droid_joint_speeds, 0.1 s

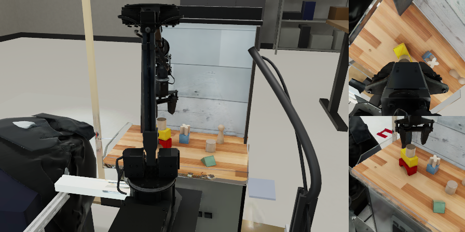R joints 11 10 18 2 62 -33, 314 47 114, 3 0 -100, 66 -75 1, 48. Camera -488 -131 451, 90 16 -39, 18 -98 1

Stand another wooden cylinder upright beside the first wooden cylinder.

[0.00, 0.02, 0.00, 0.00, -0.02, -0.03, 0.12]
